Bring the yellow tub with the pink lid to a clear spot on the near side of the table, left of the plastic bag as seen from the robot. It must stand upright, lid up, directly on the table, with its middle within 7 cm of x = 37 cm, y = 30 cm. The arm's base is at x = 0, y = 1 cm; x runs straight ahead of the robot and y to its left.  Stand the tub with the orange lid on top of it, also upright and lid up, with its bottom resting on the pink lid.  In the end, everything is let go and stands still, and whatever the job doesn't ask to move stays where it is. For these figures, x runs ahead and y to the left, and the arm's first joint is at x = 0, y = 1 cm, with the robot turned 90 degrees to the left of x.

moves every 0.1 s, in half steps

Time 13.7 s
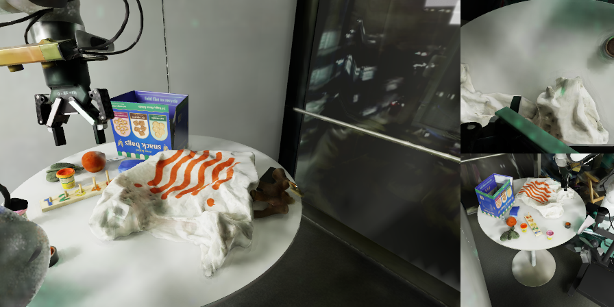C526 R428561373510596476402514515087e416473272

R474514506502488502500
R447526515505478505500
R445528516505476505500
R432536517506472508500
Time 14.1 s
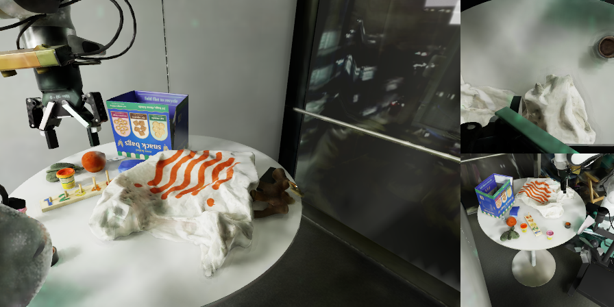C526 R423563375511597478401513507087e417473272

R426540520506468510500
R425540522506468510500
R419542522506466510500
R417544524508464510500
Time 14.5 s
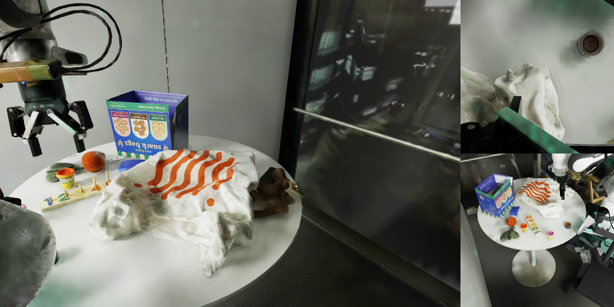C526 R412569378511598482401510491087e418472274

R421542523508466510500
R419544522508466512500
R417544522506464512500
R421542521506466512500
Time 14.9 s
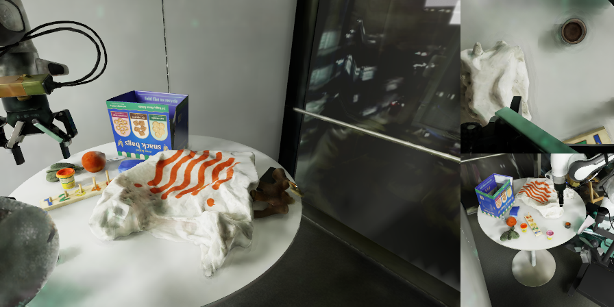C526 R400575381510599488403506475087e419471277

R419546522506464510500
R417550522506464512500
R421548521506466512500
R419550521506466512500
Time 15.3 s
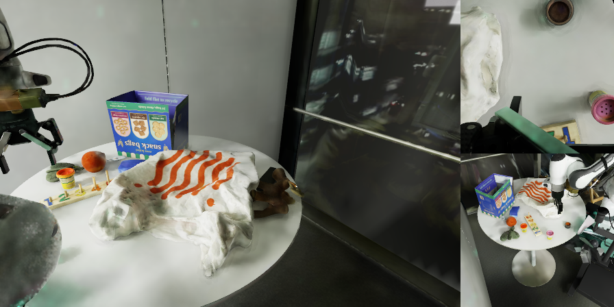C526 R389581384508599493409504458087e420470283

R419552521506464512500
R424550519506466512500
R422556519506464512500
R426558518506466512500
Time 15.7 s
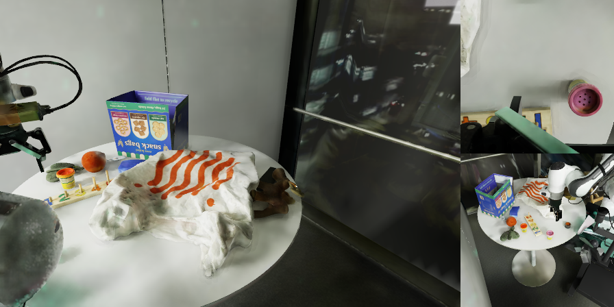C526 R378589387504600497418502443087e419469291

R430556517506468510500
R450542513503476507500
R460536511503482505500
R468532513502488502500
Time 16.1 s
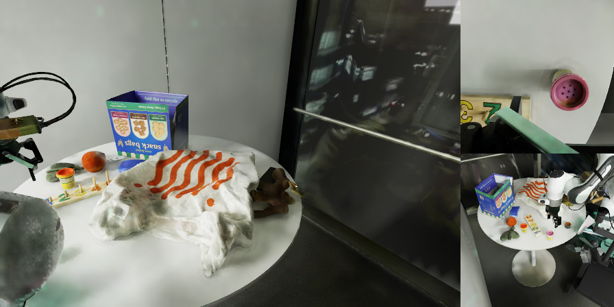C526 R371596388501600499424500435087e418469298

R470528514502490500500
R472526514502492500500
R474520515502494500500
R476516515
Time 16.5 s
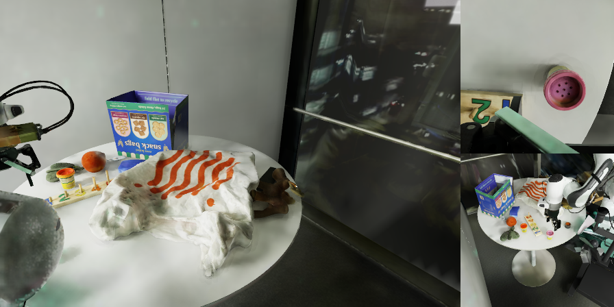C526 R368600388500600499426499432087e418469303

R478514515
R478512515
R478512515
R480510514
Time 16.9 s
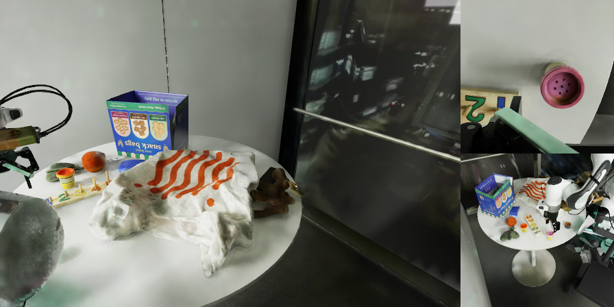C526 R366602389500600498427499432087e417469306

R485506513
R489502512
R491498510
R493496511
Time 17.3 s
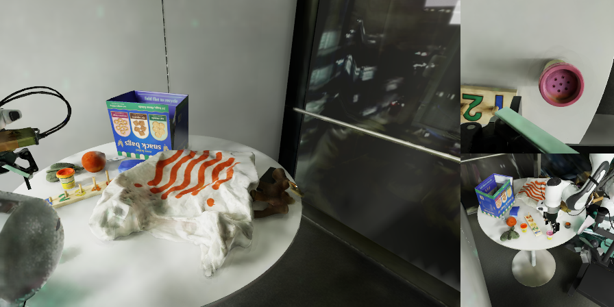C526 R365603390500600499427499432087e417469308

R494498509
R497498505
hold
hold
